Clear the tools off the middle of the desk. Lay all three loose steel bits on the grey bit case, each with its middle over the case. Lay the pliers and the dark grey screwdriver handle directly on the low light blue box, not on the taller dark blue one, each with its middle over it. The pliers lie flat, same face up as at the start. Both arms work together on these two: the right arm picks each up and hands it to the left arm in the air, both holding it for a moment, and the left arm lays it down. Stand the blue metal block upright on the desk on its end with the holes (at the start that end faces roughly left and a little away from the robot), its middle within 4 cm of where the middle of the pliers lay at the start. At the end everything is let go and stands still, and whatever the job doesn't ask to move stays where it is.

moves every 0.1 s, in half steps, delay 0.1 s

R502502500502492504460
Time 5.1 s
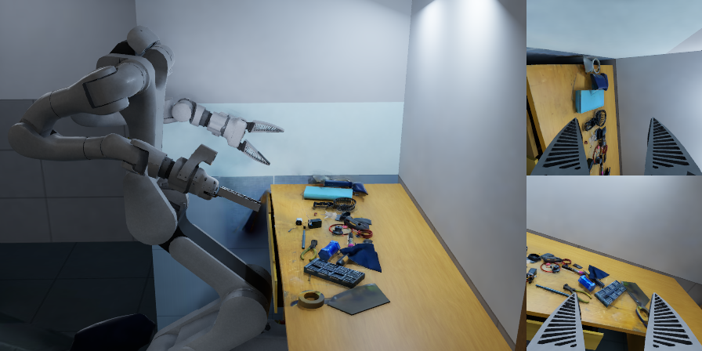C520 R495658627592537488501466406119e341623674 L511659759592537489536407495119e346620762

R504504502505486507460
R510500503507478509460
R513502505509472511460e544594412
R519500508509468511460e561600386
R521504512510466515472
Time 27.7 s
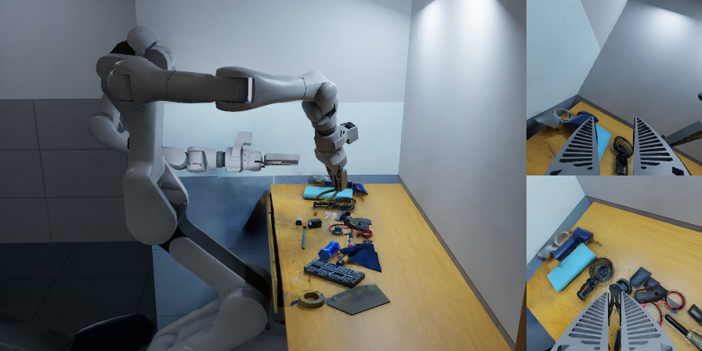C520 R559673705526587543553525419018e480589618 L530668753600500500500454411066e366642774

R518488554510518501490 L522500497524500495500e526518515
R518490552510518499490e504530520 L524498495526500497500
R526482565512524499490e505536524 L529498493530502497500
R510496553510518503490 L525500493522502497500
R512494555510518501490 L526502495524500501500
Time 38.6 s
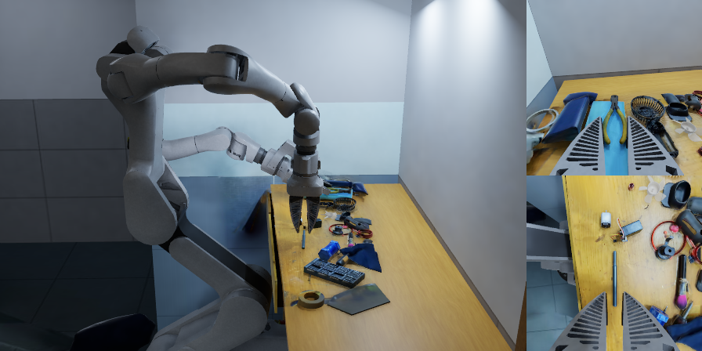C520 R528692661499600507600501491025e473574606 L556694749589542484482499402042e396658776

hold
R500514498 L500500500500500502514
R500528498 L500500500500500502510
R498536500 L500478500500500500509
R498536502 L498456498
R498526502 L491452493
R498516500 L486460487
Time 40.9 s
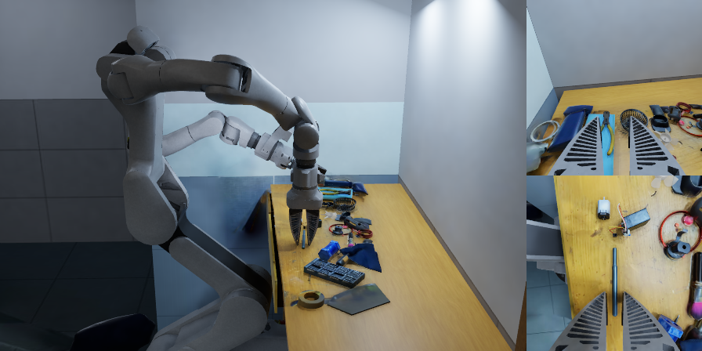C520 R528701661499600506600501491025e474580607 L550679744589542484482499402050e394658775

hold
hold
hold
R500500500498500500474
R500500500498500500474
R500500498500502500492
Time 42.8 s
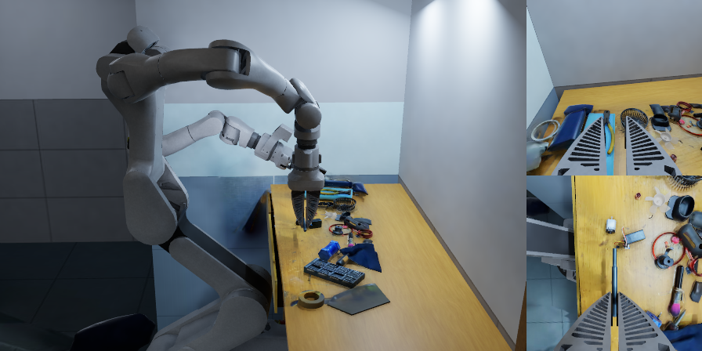C520 R530686668500600503600500508008e476570612 L550679744589542484482499402036e393657775

R521466558496460496492e519488540 L493498493
R521474558494460497492e519496540 L486494487498502498500
R515482561494460497492 L480496486498504496500
R513486561494458497492 L480494484497504494500
R517482558496458496492 L475494479497504494500
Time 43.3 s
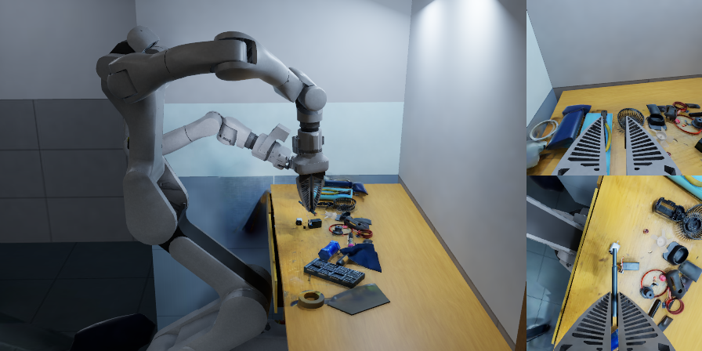C520 R535681682503600499590498543008e481568622 L547678742590539482481499402036e389655775

R519480558496460496492 L473492475497504494500
R519478560493460495492 L471492475499506494500
R519478560493460495492 L469490475499506494500
R519476560496460496492 L467490472497506494500
R519478558496460496492 L464490470497506492500
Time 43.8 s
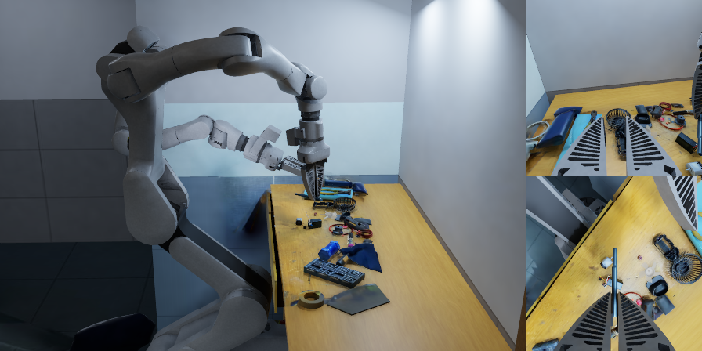C520 R540676696508600496569498572008e484567634 L539675735591534477476498403036e380651776

R517480558494458497492 L462490470499506492500
R515484559494458497492 L461492472499506494500
R512486555494462497492e504494554 L461492472497506494500
R510488549494466497492e500492552 L462490470497506492500
R513484543496472496492 L462490470499508492500
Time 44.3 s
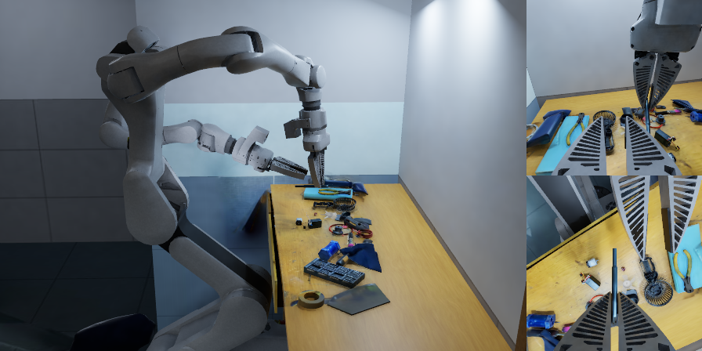C520 R543673709511599494544500590008e485567644 L531672727592528472471498404036e372646778

R514484537496474496492 L461494472499508492500
R508490519498486498492 L472496469499506494500
R499498508 L484500468499506494500
Re497482510 L507502477
Re495478511 L522508485
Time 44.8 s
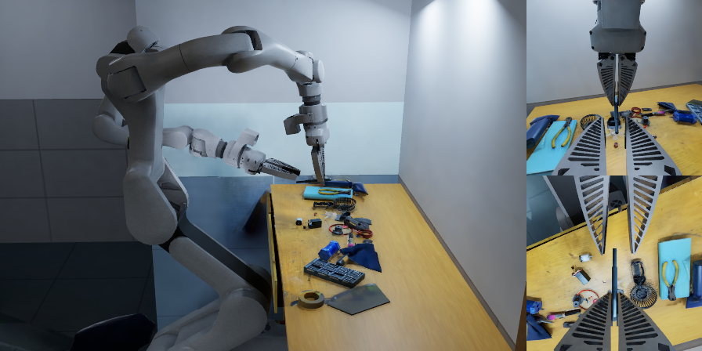C520 R544672713513599495534501594008e485567650 L527671720592523467466499406036e369643780

R502490504 L521502492
R502492502 L517502494
R502496498 L519506494
R504498498 L517506494
L513504494
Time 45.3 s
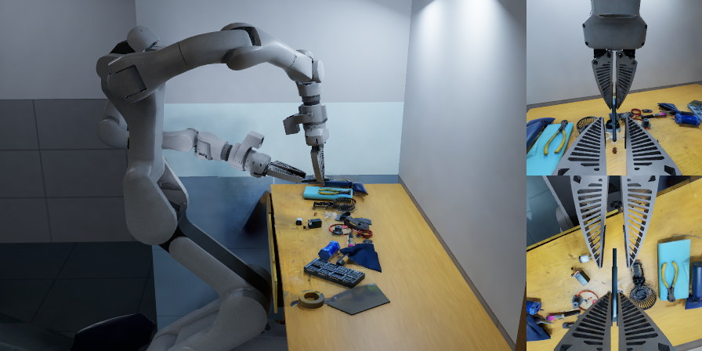C520 R545671713514599494534501594008e485565651 L531672718592522467466499406036e373646779

Re497486508 L512502497
Re497486508 L512504497
R500496504 L510504497
L510504497
L510502497
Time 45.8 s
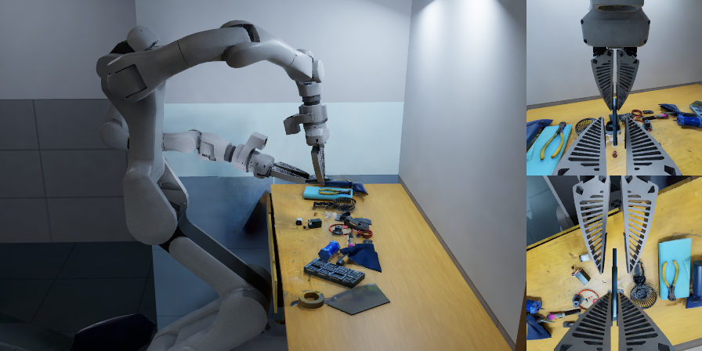C520 R545671713514599494534501594008e484564652 L534672718592522467466499406036e375648778

L510502497
L506502497
hold
hold
hold
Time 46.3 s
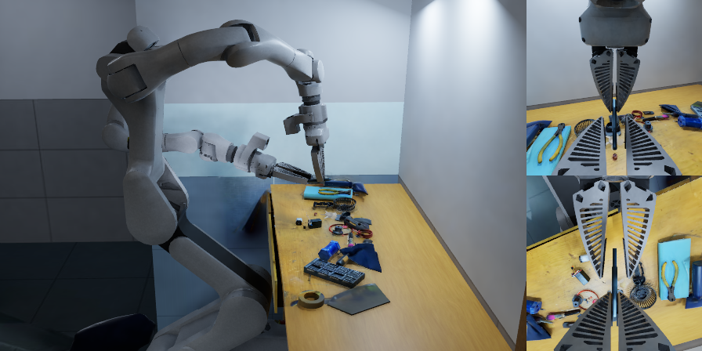C520 R545671714514599494534501594008e484564652 L535672717592522467466499406036e376649777

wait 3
L500502500500500500465
L500502500500500500465
L500498500500500500487
L500498500500500500492
L500498500500500500492
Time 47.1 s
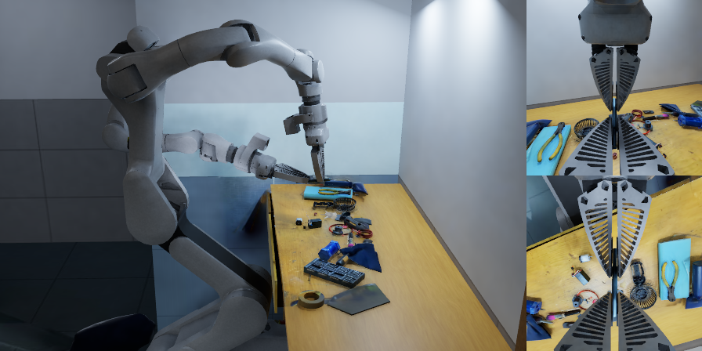C520 R545671714514599495534501594008e484564652 L535673717592523467466499406009e376649777

L500498500500500500493
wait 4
R500500500500500500514
R500500500500500500508
R500500500500500500506
hold
hold
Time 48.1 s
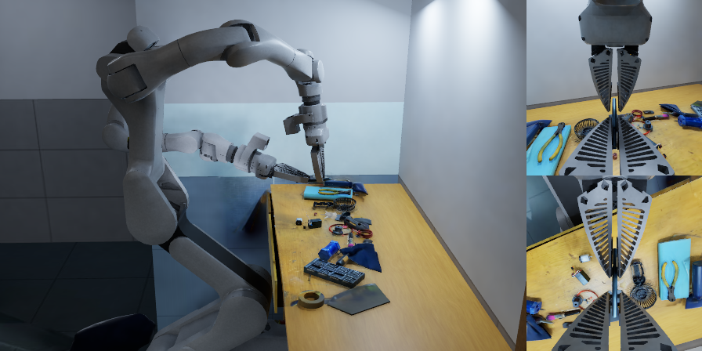C520 R545671713514599494534501594016e484562651 L535673717592523467466499406009e376649777

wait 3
R498478498
R496456498
R504468481502514500500 L504504516500496502492
R514490460504528502500 L506508534500494504493
R522510443504536502500 L510510551501492506493
R525522439504538502500 L510512553501492508493
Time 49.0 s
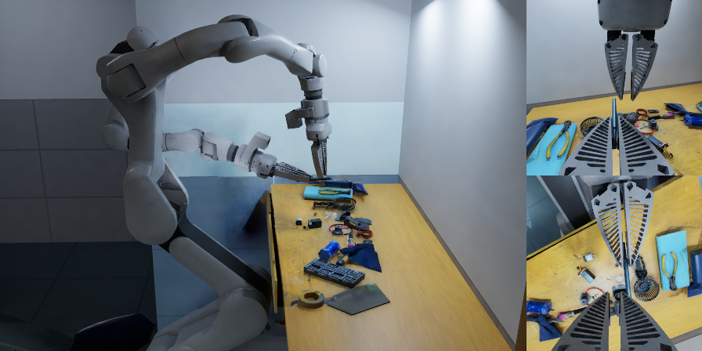C520 R547667707512599494548499588016e484560648 L536674723592525471470499405009e376649777

R524528443504536502500 L511514561501492510492
R520532443504536502500 L514512567501490510493
R512522462504524502500 L509508543501494506492
R512522462504524502500 L509508541499494506493
R515526454504530504500e500510486 L511512559501492510493
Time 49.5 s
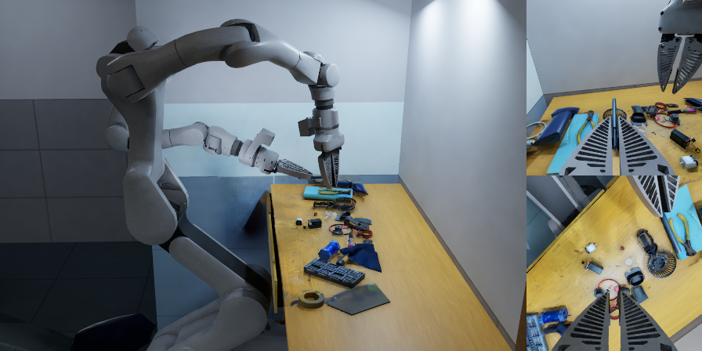C520 R552672693510599495572496570016e484563641 L539678740592533479478499402009e377649777

R512524460502524504500e501508492 L509508547501492508492
R516520466502522500500 L511508545501492506493
R517526458504530502500 L513516559501492508493
R514522460504524502500 L511512545501494506493e516506512
R515524456504526502500 L510520537499494506493
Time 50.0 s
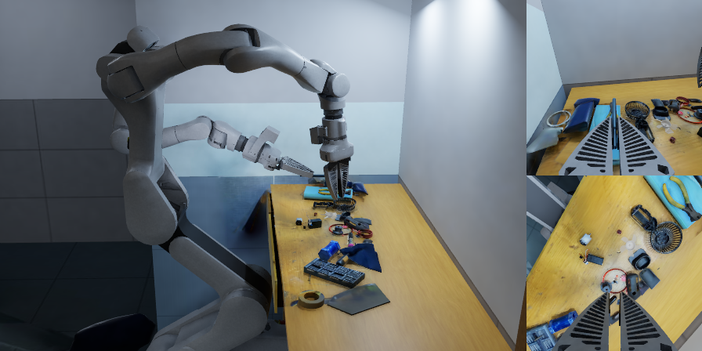C520 R557677684508600496585495553016e484566638 L542681753591539485485499401009e380651778

R518530448504534502500 L510536549501492508492
R521534437504540504500 L506546538501494506493
R521534437504540504500 L504546520
R519536437504538504500 L503536510
R514536446504532504500 L502526502
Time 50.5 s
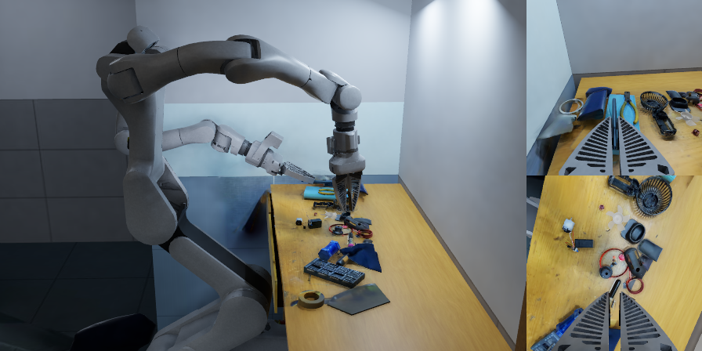C520 R563683670506600498597494523016e485573634 L543691760590542489488499401009e381651779

R508530461502524504500 L500516500
R504526467502520502500 L500510500
R503526471502518502500 L500506498
R503522475502514502500 L500504498
R502520480502512502500 L500504498
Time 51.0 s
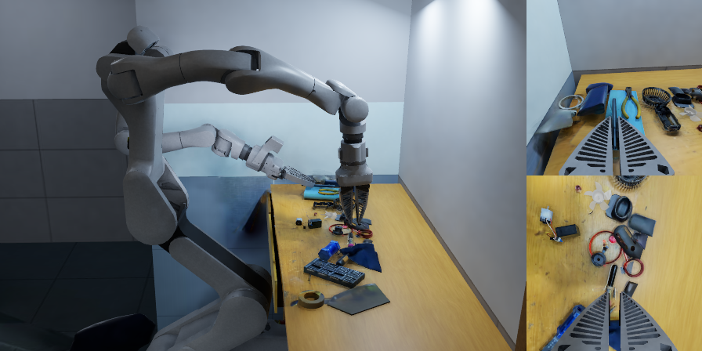C520 R565687663506600499599495510016e485578633 L543693760590542489488499401009e381651779

R499514488500508502500
R497516492500506502500
R496518496
R496518496500504502500 L500502498
R496516496
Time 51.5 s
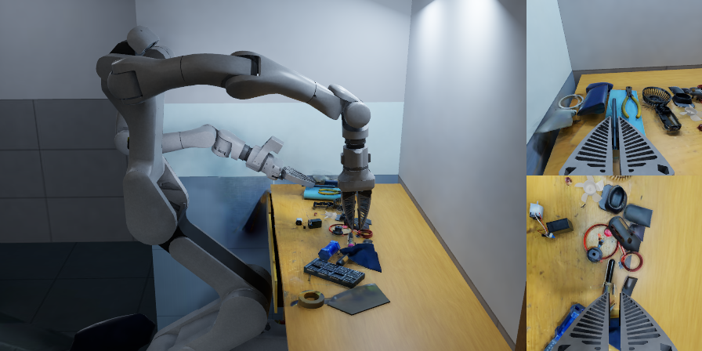C520 R566690661505600499600495505016e485581633 L543693760590542489488499401009e381651779

R496516496500504502500
R496516496
R496516496502504502500 L500502498
R496512498
R496508498
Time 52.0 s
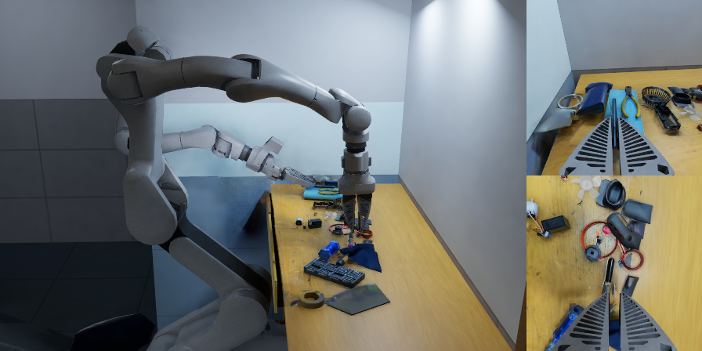C520 R566692660505600500600495503016e485583633 L543694759590542489488499401009e381651779

R496506500
R496506500
R496506502
R496506502
R496504502
hold
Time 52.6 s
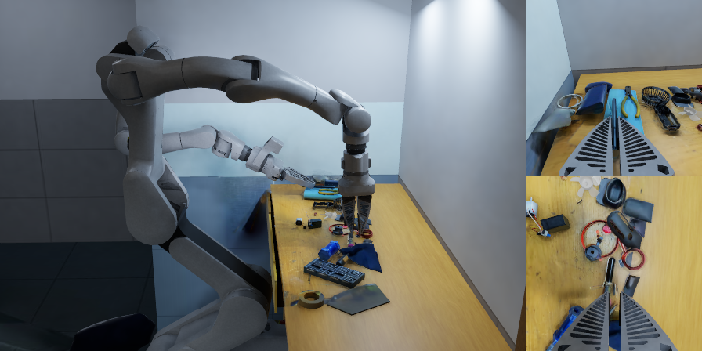C520 R566692660505600500600495503016e485585634 L543694759590542488488499401009e381651779

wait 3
R508516497500500500494 L500500502500500502514
R516530496500500500494 L500500502500500502510
R508536499 L500476500500500500508
R500534502 L498454498
R500520500 L489446493
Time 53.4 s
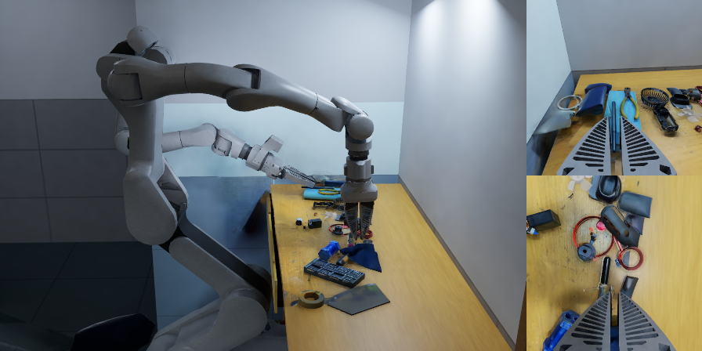C520 R568698660505600501600495501010e485590636 L543689759590542488488499401017e381651779

R500510500 L481454488
R500504500 L478464486
L487484495
R496500498 L487488495
R494500499 L485486494
